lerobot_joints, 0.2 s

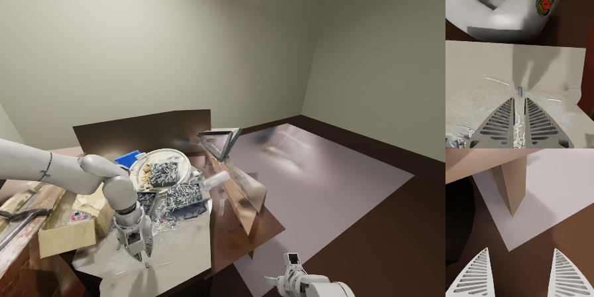R joints -67 0 -1 -101 1 -55 0, 432 -216 -152, 50 2 -87, 1 -100 -2, 119. L joints -60 59 148 -105 13 -14 -47, 415 308 48, 0 0 -100, -51 86 0, 20. Base. Camera 40 23 698, 87 1 -49, 1 -100 0
{"right_j1.pos": -66.7, "right_j2.pos": 0.2, "right_j3.pos": -0.6, "right_j4.pos": -101.2, "right_j5.pos": 0.8, "right_j6.pos": -54.6, "right_j7.pos": 0.0, "right_grip.pos": 99, "left_j1.pos": -59.9, "left_j2.pos": 59.1, "left_j3.pos": 147.8, "left_j4.pos": -105.3, "left_j5.pos": 12.6, "left_j6.pos": -13.5, "left_j7.pos": -46.9, "left_grip.pos": 17, "forward.pos": 0.0, "left.pos": 0.0, "turn_left.pos": 0.0}

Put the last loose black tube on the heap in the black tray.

{"right_j1.pos": -66.7, "right_j2.pos": 0.2, "right_j3.pos": -0.6, "right_j4.pos": -101.2, "right_j5.pos": 0.8, "right_j6.pos": -54.6, "right_j7.pos": 0.0, "right_grip.pos": 99, "left_j1.pos": -58.9, "left_j2.pos": 59.1, "left_j3.pos": 147.8, "left_j4.pos": -105.6, "left_j5.pos": 12.7, "left_j6.pos": -11.6, "left_j7.pos": -46.6, "left_grip.pos": 17, "forward.pos": -0.1, "left.pos": 0.0, "turn_left.pos": 0.0}
